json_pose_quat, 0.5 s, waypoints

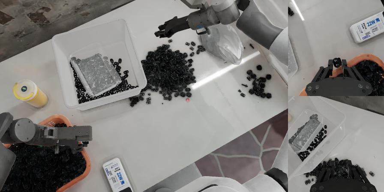R 564 -264 189, 47 55 -69, 54 -80 -26, 28. L 350 153 130, -23 -42 -88, -88 48 0, 20. Camera 163 24 1016, 25 -14 -96, -49 -87 0
{"right": {"position": [0.564, -0.264, 0.189], "rotation": [0.226, -0.892, -0.224, -0.322], "gripper": 0.028}, "left": {"position": [0.350, 0.153, 0.130], "rotation": [0.211, 0.497, -0.832, 0.124], "gripper": 0.020}}

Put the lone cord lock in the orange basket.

{"left": {"position": [0.364, 0.232, 0.137], "rotation": [0.182, 0.515, -0.830, 0.112], "gripper": 0.000}}
